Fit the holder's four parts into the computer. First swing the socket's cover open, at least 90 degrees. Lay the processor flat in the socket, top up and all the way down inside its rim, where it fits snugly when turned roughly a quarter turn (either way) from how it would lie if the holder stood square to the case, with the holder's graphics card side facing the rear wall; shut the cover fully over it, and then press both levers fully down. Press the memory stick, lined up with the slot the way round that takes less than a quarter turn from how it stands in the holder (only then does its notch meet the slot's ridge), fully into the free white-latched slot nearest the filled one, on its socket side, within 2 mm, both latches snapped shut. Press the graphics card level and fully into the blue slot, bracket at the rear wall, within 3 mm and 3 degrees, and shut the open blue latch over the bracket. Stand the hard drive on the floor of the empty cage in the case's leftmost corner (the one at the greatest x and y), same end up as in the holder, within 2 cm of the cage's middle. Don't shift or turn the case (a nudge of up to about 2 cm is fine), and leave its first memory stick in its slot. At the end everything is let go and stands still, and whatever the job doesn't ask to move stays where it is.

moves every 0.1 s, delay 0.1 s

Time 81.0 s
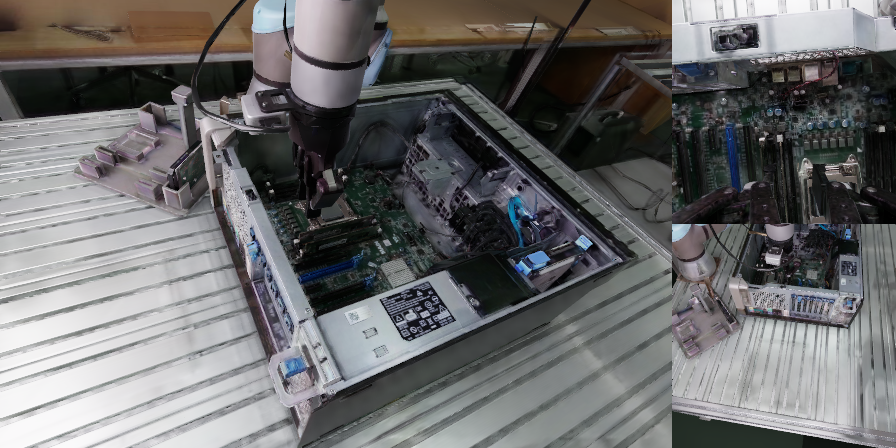C548 R508594339502600498472502596032

R485439503497538496500
R478446509496543495500
R474459515495545495500
R467479522495546495500
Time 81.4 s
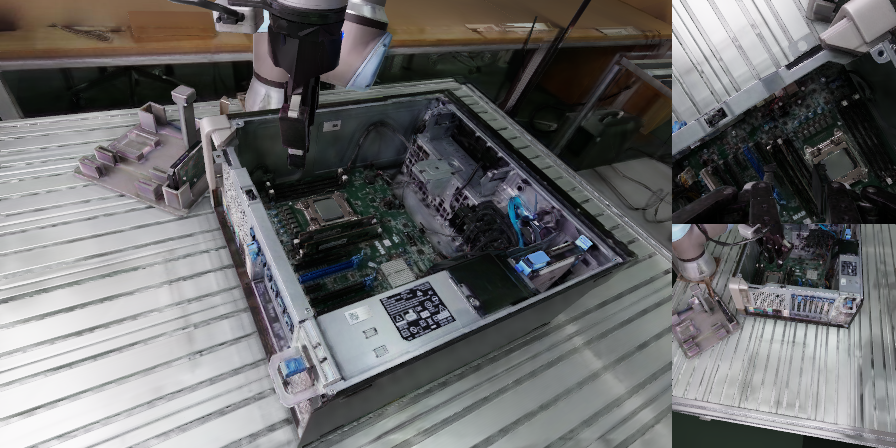C548 R502577341504600493516507598032

R464490527496546495500
R461499529496546494500
R461499530495547495500
R461501530495547495500
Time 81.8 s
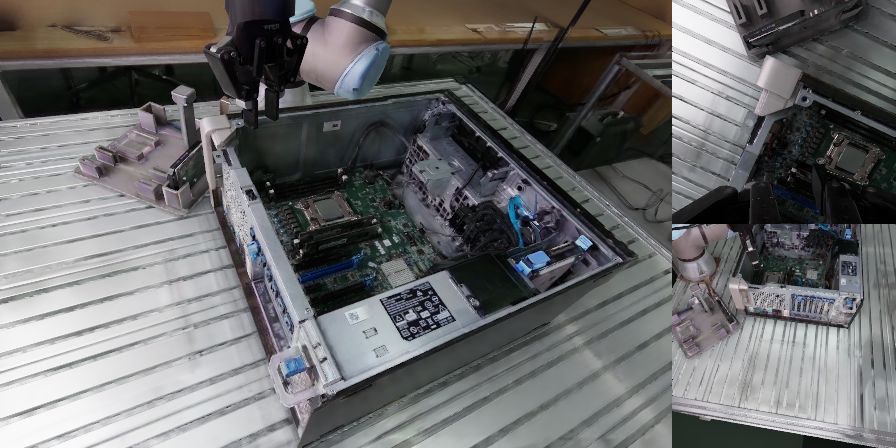C548 R488572350504599484569509571032

R461500530495546495500
R461501530495546494500
R461501530495546495500
R463504528496544495500
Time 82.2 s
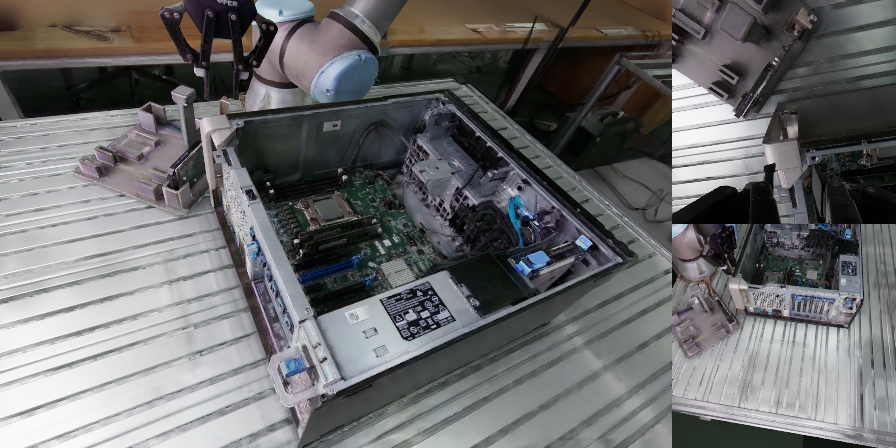C548 R473572362498597477598506519032

R466506526496541495500
R475522519497530496500
R483536514498521498500
R492545506499509499500
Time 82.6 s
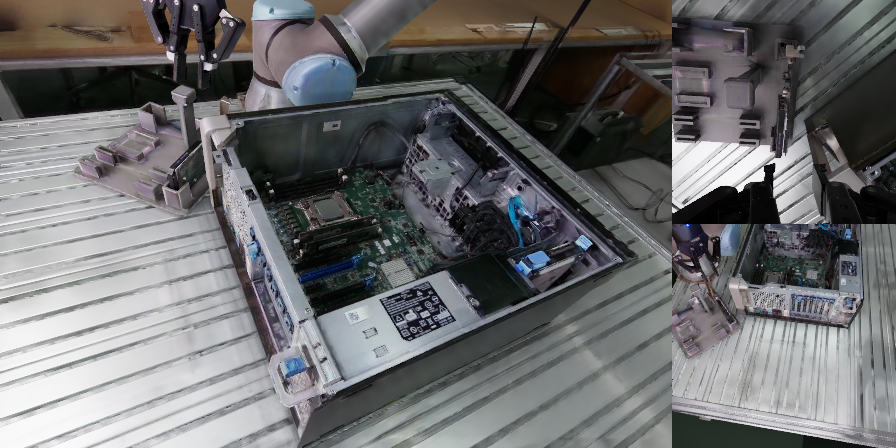C548 R462577370492596475596501472032

R496543503500504499500
R500532500
R501521500
R501509500
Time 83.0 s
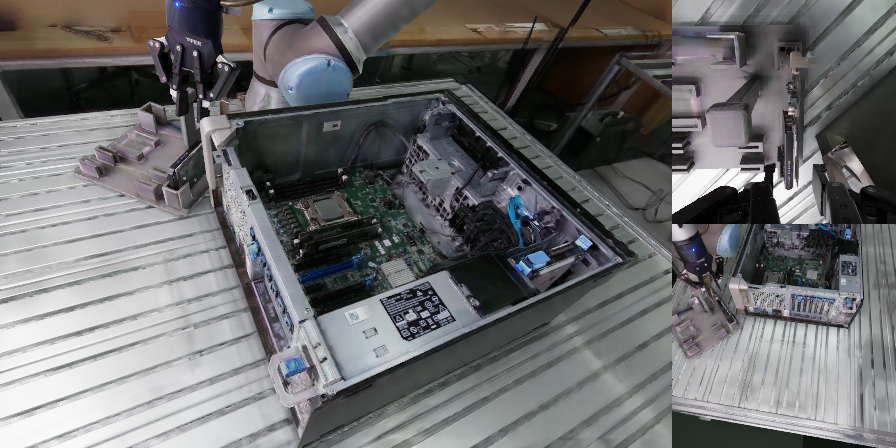C548 R460591371491596475594500467032

R501505500
hold
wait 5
R499506498502500500500
R499511496504499499500
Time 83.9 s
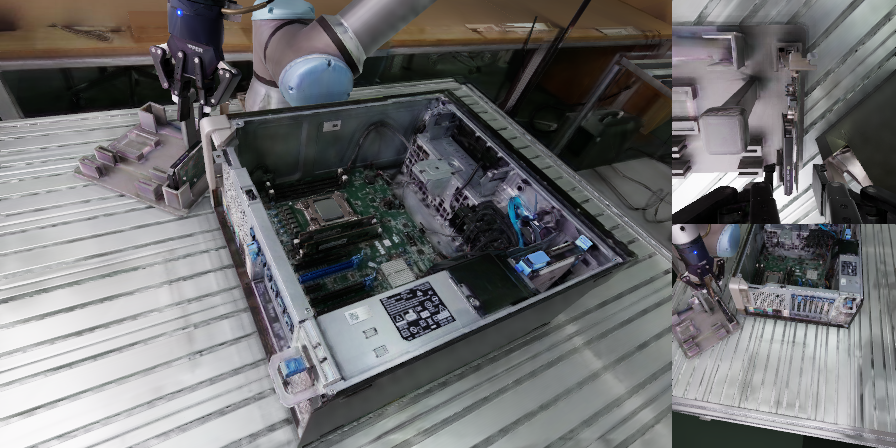C548 R460593371491597475594500467032

R500520496504499499500
R500524497503500499500
R500523498
R500518499
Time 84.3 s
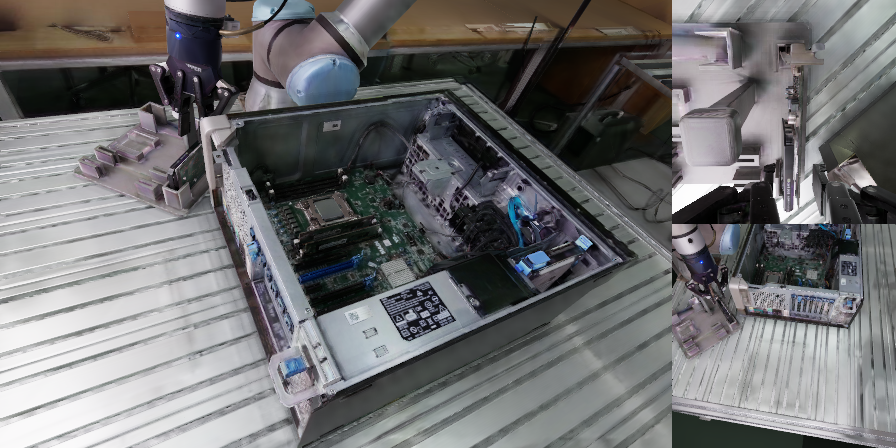C548 R460600370492598479594500467032

R500513500
R500512500
R499509500
R500507500
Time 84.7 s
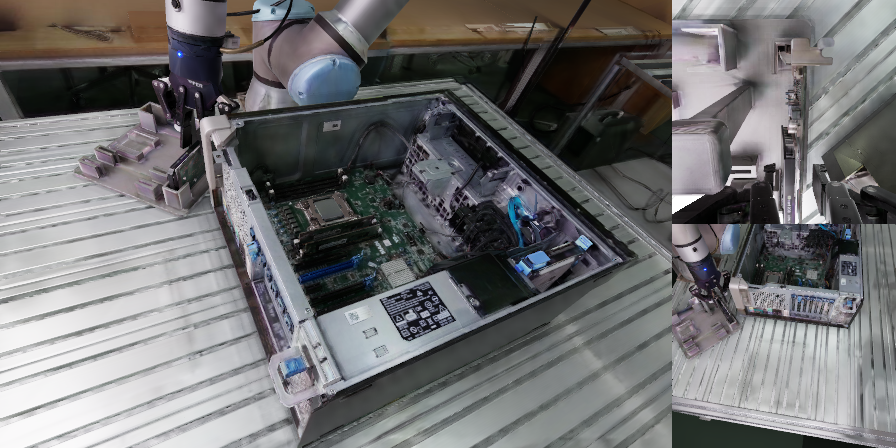C548 R460605370493598480594500467032

R500504500
R500502500
hold
hold
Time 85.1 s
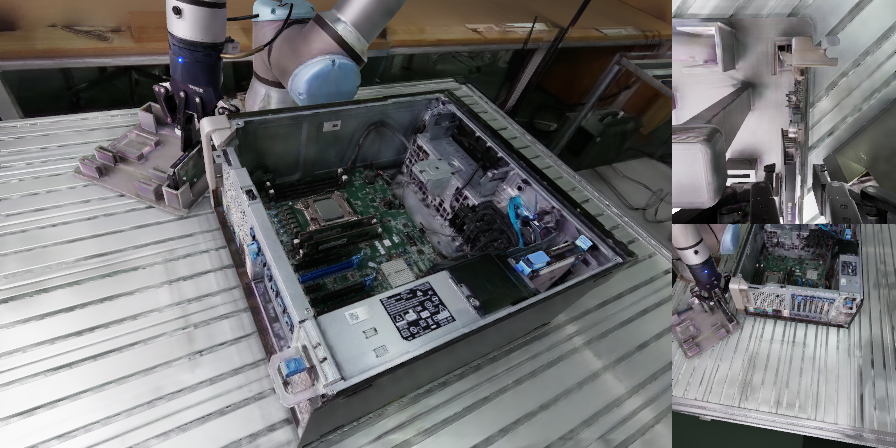C548 R460606370493598480594500467032

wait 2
R500500500500500500468
R500500500500500500468
R500500500500500500470
R500500500500500500483
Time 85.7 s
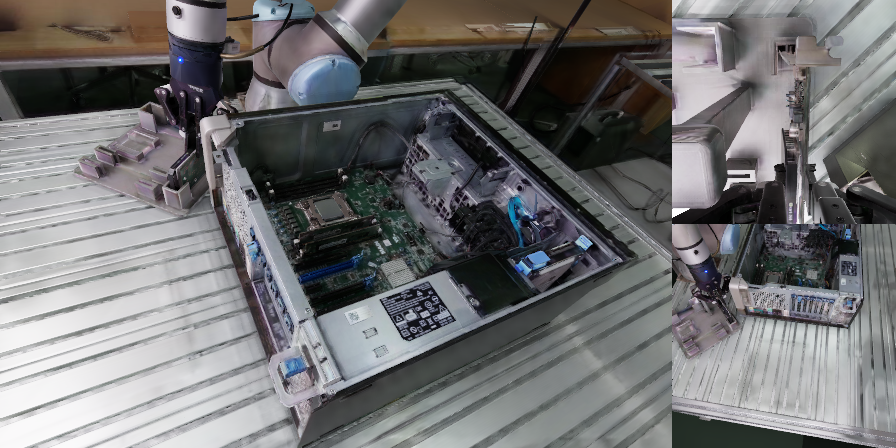C548 R460606370493598480594500467017

R500500500500500500483
R500500500500500500483
R500495500
R500491500
R499479500
R499471500
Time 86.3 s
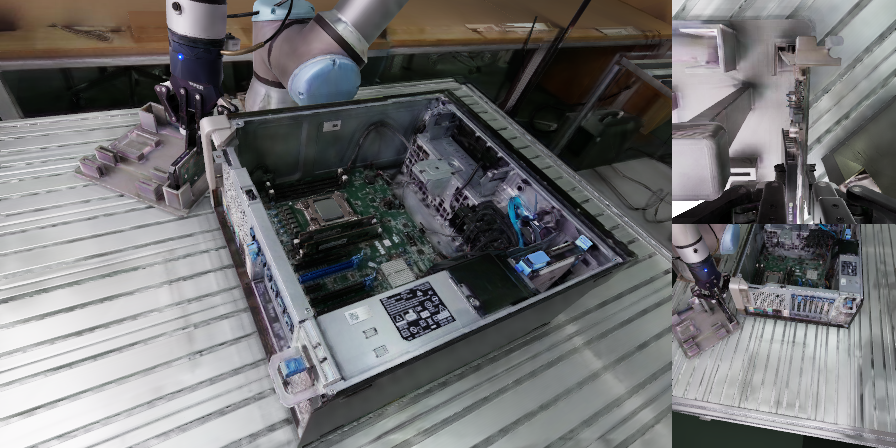C548 R460605370493598480594500467017

R499471499
R499479499
R499489499
R499495500
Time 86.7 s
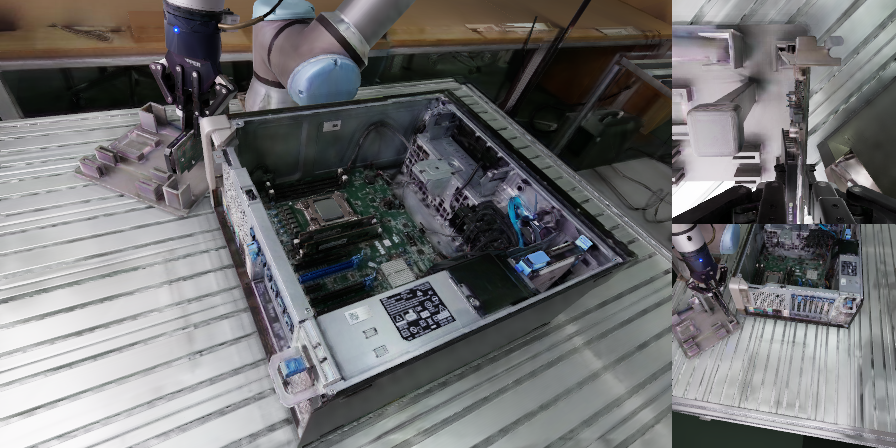C548 R460596370493598480594500467017

hold
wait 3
R500491499
R500484500
R499463499
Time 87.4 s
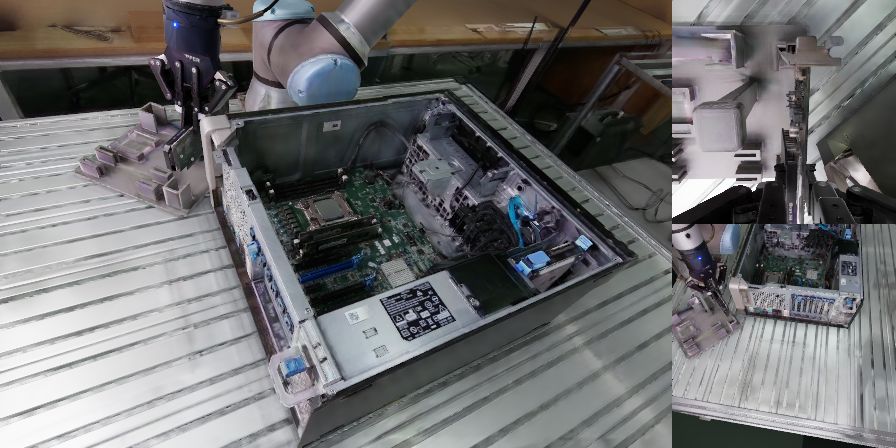C548 R460594370493598480594500467017

R500449500
R500432499
R501427499500499500490
R507437494500491500490
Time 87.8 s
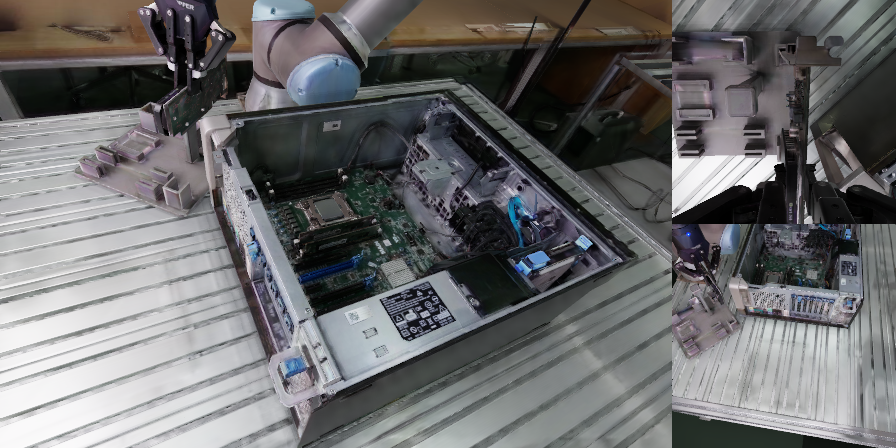C548 R460575370493598480594500467016

R515452489500484499490
R530476480500470498490
R538488474500461498490
R546498469500453498490
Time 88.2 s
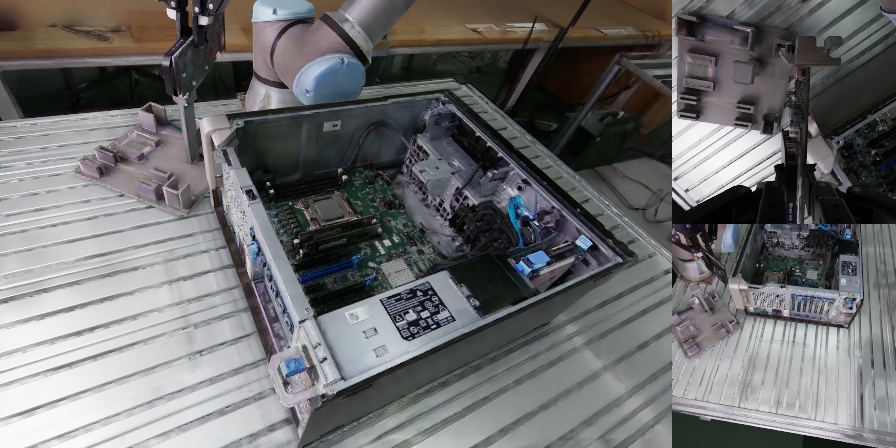C548 R467559365499598479600499492016

R547499468500452498490
R548500468500451497490
R548500468500451497490
R547499468500451498490
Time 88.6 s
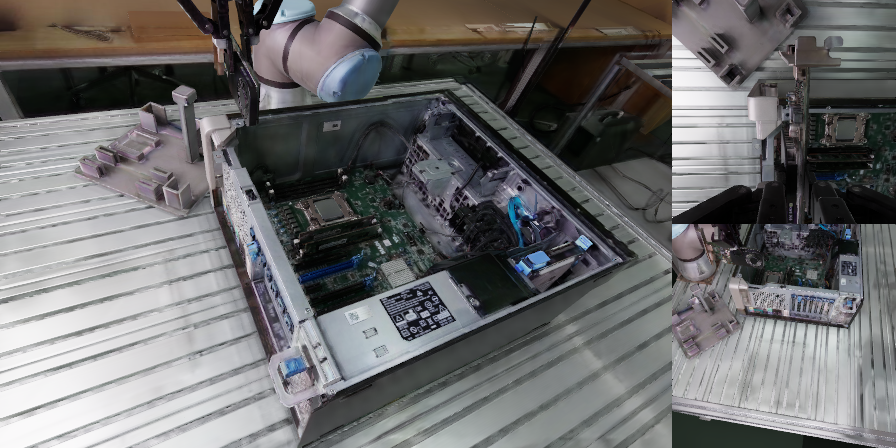C548 R484559354515598483586496552016

R548500468500451498490
R547500468500451498490
R548500468500452498490
R547500469500452498490
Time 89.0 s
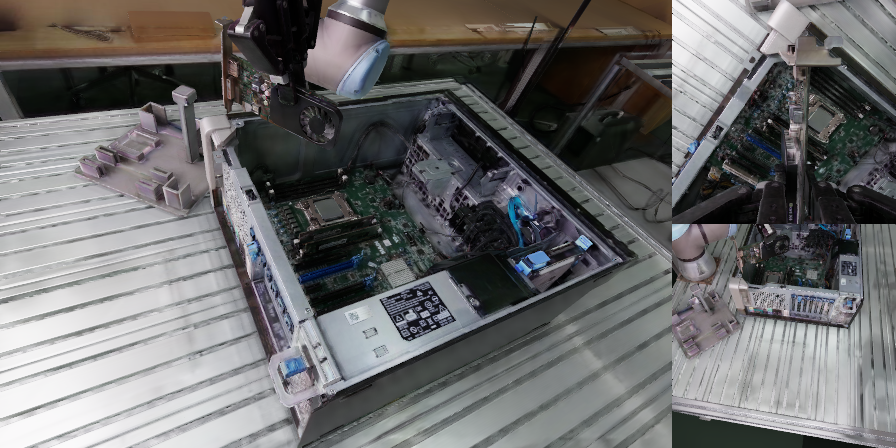C548 R502558342524597496538494592016

R547500469501451498490
R543509471501454498490
R540517473500458498490
R529540481500470499490
